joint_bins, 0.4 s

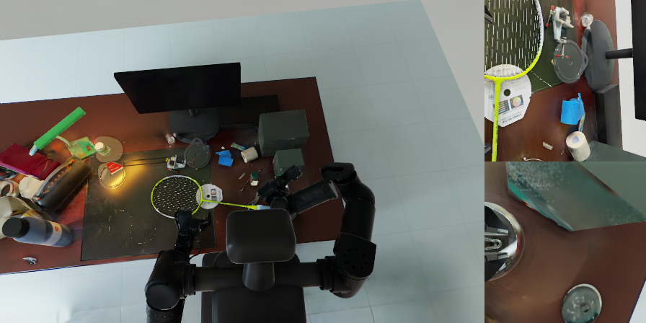R joints -66 -26 124 -111 -143 -73 -76, 352 -157 58, 23 -37 -90, -85 -53 0, 19. L joints 58 10 3 -144 7 30 -3, 254 221 131, 81 -13 -57, -15 -99 2, 107. Camera 28 37 1344, 33 -1 -94, -4 -100 0

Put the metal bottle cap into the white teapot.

123 128 129 122 129 125 123 43 128 128 128 128 128 128 128 255
